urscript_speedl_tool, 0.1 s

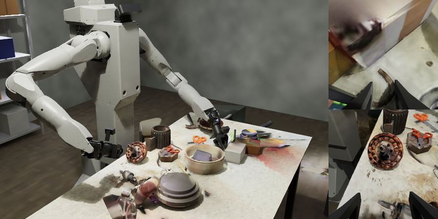R -235 748 1470, 34 43 83, 93 -1 -38, 60. L 354 894 1779, 28 70 -65, -92 1 -39, 27. Camera 908, 0 34 94, 100 0 0

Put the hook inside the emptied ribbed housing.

speedl(in_tool([0.000, 0.000, 0.000, 0.00, 0.00, 0.00]), a=5) # right
rq_move(84) # right
speedl(in_tool([0.000, 0.000, 0.000, 0.00, 0.00, 0.00]), a=5) # left
rq_move(255) # left
